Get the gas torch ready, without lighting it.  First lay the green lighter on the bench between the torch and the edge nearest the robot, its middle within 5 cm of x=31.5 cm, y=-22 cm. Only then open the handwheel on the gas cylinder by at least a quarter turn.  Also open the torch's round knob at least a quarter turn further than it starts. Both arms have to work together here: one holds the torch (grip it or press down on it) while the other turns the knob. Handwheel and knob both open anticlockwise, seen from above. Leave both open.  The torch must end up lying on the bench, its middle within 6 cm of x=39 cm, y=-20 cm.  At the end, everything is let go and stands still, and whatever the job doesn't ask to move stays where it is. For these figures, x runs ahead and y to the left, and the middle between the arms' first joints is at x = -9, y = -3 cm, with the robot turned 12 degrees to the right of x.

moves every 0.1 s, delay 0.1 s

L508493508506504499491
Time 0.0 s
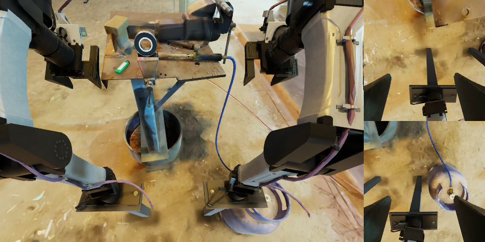C555 R561582347501587549600499501087 L424583346498589546600501502087

L517486516512509498491
L525482523517513497486
L530481522519515497491
L532485520518514497486
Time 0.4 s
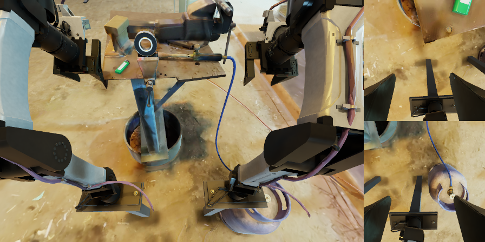C555 R561582347501587549600499501087 L429579353504580559600501493070

L531490518515513497491
L526494514511511497494
L521497512509509497491
L518497509508508498491
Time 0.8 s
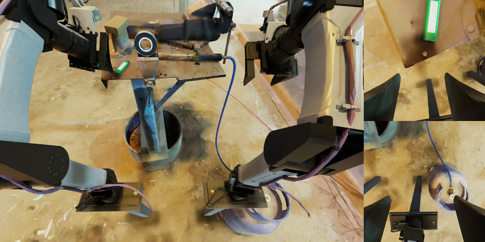C555 R561582347501587549600499501087 L437577360513571569598500482057

L516496506507507498495
L514495505506506498500
L512495504506505499500
L511495504506505499500
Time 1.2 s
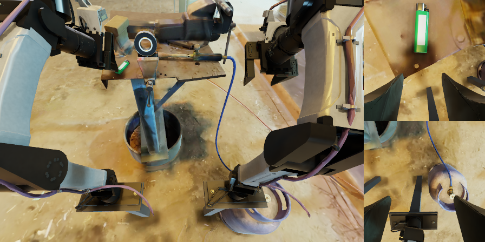C555 R561582347501587549600499501087 L441578363517567573597500477053

L510495503505504499500
L510495503505504499500
L509495502505504499500
L507495500504503499500
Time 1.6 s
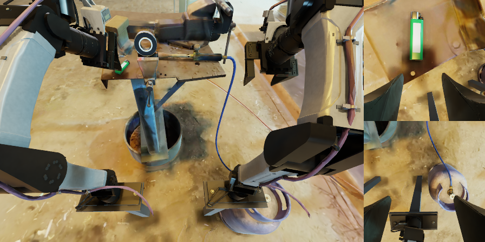C555 R561582347501587549600499501087 L443578365519564574597500475053

L505495499503502499500
L504494498502502500500
L504494499502502500500
L504494499502502500500
L503494499
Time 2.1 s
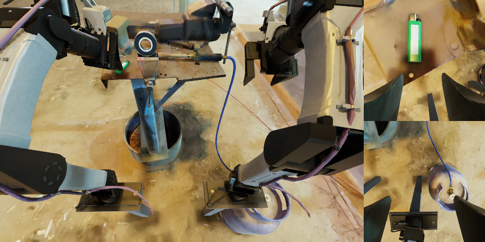C555 R561582347501587549600499501087 L444578365520564574597500474053

L503494499
L502494499
L501494499
L500495499
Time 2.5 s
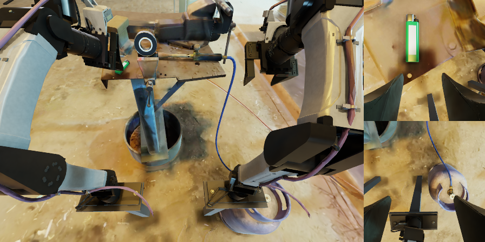C555 R561582347501587549600499501087 L444578364521563575596500473053

L500496500
L500496500
L500497501
L500498500
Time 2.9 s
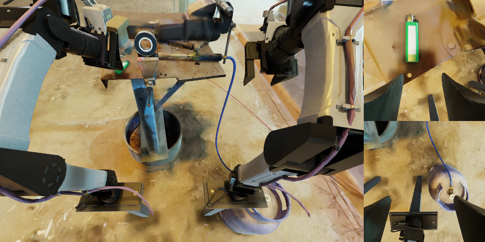C555 R561582347501587549600499501087 L444577364521562575596500472053

hold
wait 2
L499505514
L499511528
L498517540500500500493
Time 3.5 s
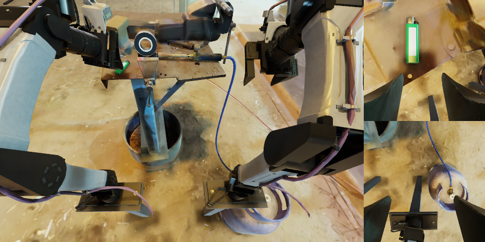C555 R561582347501587549600499501087 L444576367521560577596501472053

L498525543497500500493
L498527529
L499526516
L499526506
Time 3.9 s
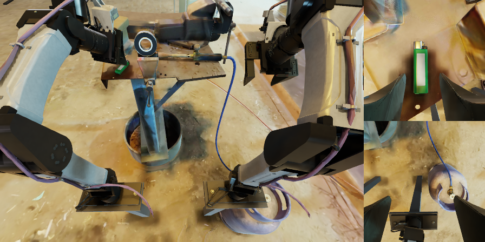C555 R561582347501587549600499501087 L444581378521560577596502472046

L499532501496500500500
L500528499497500500500
L500523498
L500519497
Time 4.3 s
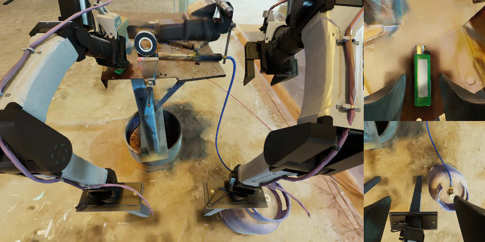C555 R561582347501587549600499501087 L444587380521560577596502472046

L500521497496500499500
L500521497495500499463
L500521497495500499463
L500520497495500499480
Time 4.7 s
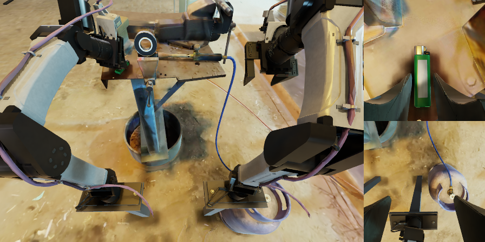C555 R561582347501587549600499501087 L444587380522558578596502472022

L499519497495499500487
L499519497494499500487
L499519497494499500487
L499502497494499500490
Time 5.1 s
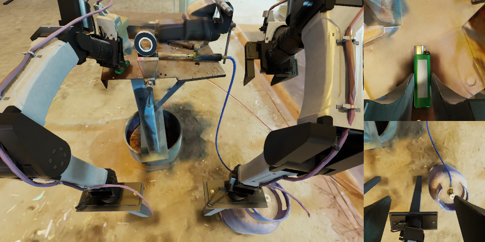C555 R561582347501587549600499501087 L444587380522558578596502472022

L499486497494499500490
L499474492496499500490
L499465491
L499457488505499500490
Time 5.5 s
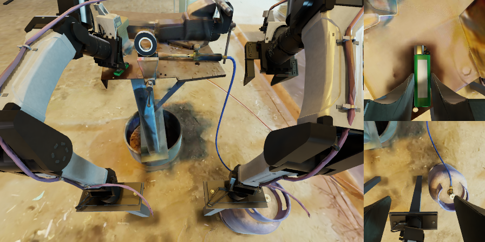C555 R561582347501587549600499501087 L445586375522567571596499472022

L499452486507499500490
L499461491507499500490
L499468497508499500490
L499476500507499500490
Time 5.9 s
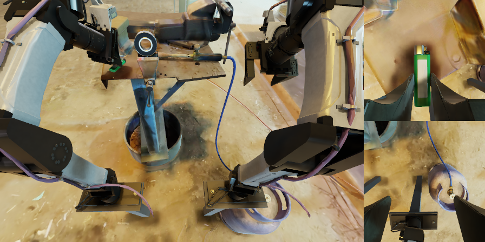C555 R561582347501587549600499501087 L445578371522566572596499472022

L499481500506499500490
L499481500506499500490
L499483500505499500490
L499487500504499500490
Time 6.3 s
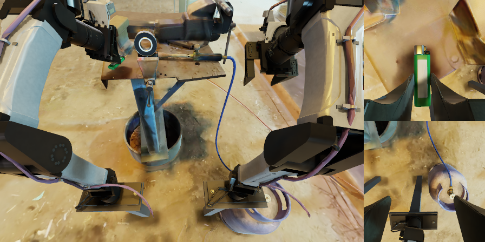C555 R561582347501587549600499501087 L445575371522563574596500472022

L499494500
hold
hold
hold
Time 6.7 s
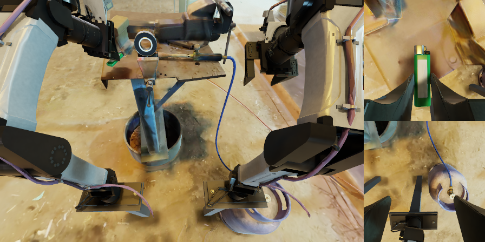C555 R561582347501587549600499501087 L445573371522562576596500472022

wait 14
R498499505500501503493 L504500486
R495499510501503507493 L509498472
R492497515501503510500 L513494461501500500490
R491493517503504512493 L514491456502499499490
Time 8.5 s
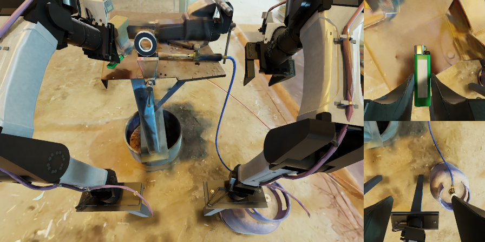C555 R560583349498588547600503500081 L447573365522561576596501472022

R491490518504505513493 L512493456502499499490
R491489517504506513495 L511497457
R490490518504506514492 L512499459500498500490
R490490518504506514492 L513499460
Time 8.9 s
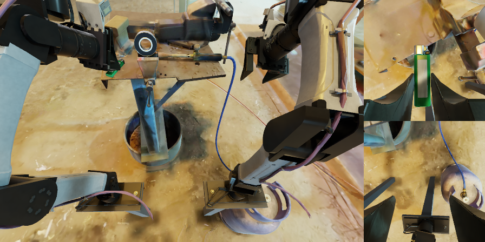C555 R558583354490587548599514496072 L452569350524558578596501470022

R490490518504506514500 L511499462500496499490
R490489520504506514492 L515499466499495499490
R490488521505506514493 L519500469499495500490
R492488520505506513500 L517501477499495500490
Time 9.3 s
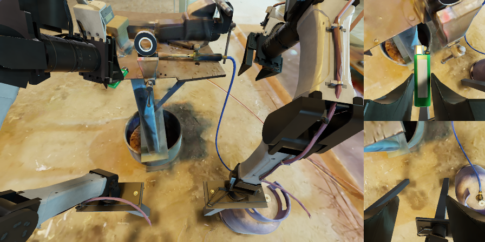C555 R555582359482585549596526491061 L460567336527557578595500467022

R492488519504506513492 L520500484499493500490
R491488519504506514492 L525499489499493501490
R491489520504505513495 L527496491501493500490
R491489519504505514492 L529494501502492499490
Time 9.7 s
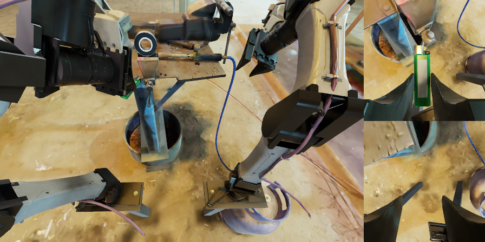C555 R553582364475583550592536487054 L471568329528559576594500465022

R491488520504506514493 L531494505502492499490
R492487519504506514500 L531493506502493499490
R492487519504506514492 L532496511501494500490
R492487519504506514492 L533498515501494500490
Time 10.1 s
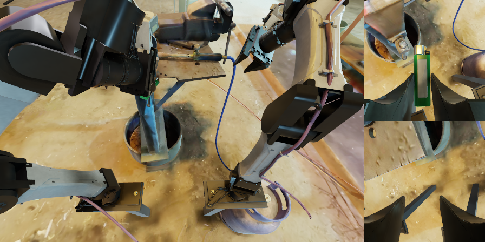C555 R551581370468579553587547483044 L483569330526560576594501467022

R492488518504505513495 L531497517501495499490
R492488518503505514492 L532497520501496499490
R492489518502505514493 L533497523501496499490
R492490518502505514500 L535498524501497499490
